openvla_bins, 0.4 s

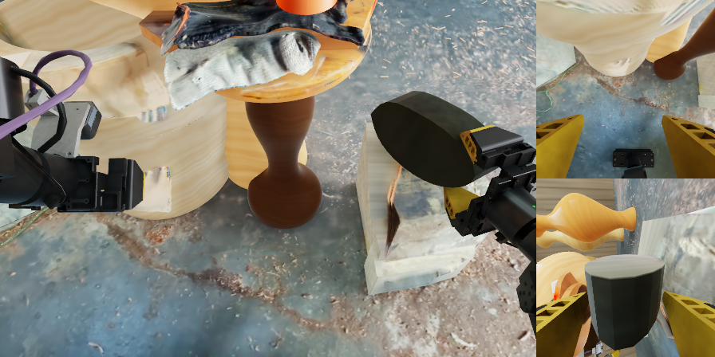R 278 -20 541, -28 -62 73, 9 74 67, 90. L -230 12 500, 8 10 99, 100 0 -8, 93. Camera 721, -7 -58 -81

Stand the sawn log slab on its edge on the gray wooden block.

129 128 127 129 128 128 140 128 128 128 128 128 128 255
